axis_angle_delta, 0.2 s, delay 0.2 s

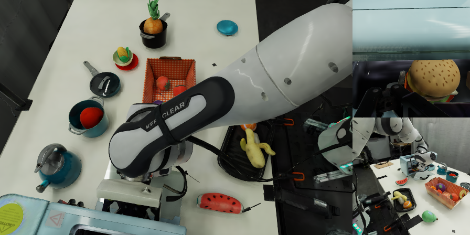R 662 327 90, 7 83 -56, 100 -9 -1, 84. Camera 551 312 748, 2 -46 -89, -100 -8 2

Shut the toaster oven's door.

position: -1.1 -9.7 6.9; rotation: 0.03 -0.18 0.98 0.5; gripper: 8.4
